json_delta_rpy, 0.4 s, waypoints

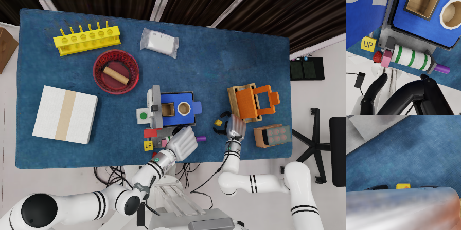R 380 -192 18, 26 43 -86, 85 -52 0, 56, tips -14 89 128, -29 135 148, -26 72 85, -38 80 64, -56 81 57. L 309 35 156, -20 -14 -97, 44 -90 4, 56, tips 27 89 121, 48 139 139, 41 79 83, 54 82 67, 68 86 54. Camera 348 258 949, 6 -25 -97, 0 -97 25

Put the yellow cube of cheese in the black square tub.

{"right": {"position": {"x": 0.0, "y": -0.3, "z": 0.3}, "grip": 0.54, "thumb": {"thumb_x": -0.1, "thumb_y": -0.2, "thumb_z": 0.2}, "index": {"index_x": 0.0, "index_y": 0.5, "index_z": 0.0}}, "left": {"position": {"x": -48.7, "y": 24.5, "z": -24.2}, "rotation": {"roll": 0.4, "pitch": -4.3, "yaw": -4.7}, "grip": 0.54, "thumb": {"thumb_x": -0.1, "thumb_y": 0.2, "thumb_z": -0.2}, "index": {"index_x": 0.0, "index_y": -0.4, "index_z": 0.0}, "middle": {"middle_x": -0.1, "middle_y": 0.0, "middle_z": -0.1}, "little": {"little_x": 0.0, "little_y": 0.0, "little_z": 0.1}}}
